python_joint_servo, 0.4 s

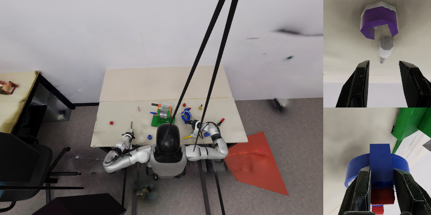R joints -9 -72 7 -11 -60 -47 11, 277 -171 79, 53 53 -67, -1 79 61, 22. L joints 50 77 23 -33 95 -20 -18, 197 287 42, 65 3 -76, -6 100 0, 30. Camera -179 24 1119, 49 2 -87, 1 -100 -1
right.servo_j([-0.155, -1.262, 0.116, -0.187, -1.049, -0.822, 0.186])
right.gripper.move(0.022)
left.servo_j([0.875, 1.347, 0.407, -0.576, 1.655, -0.350, -0.319])
left.gripper.move(0.030)

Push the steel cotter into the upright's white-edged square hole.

right.servo_j([0.039, -1.125, 0.039, -0.172, -1.069, -0.747, -0.109])
right.gripper.move(0.000)
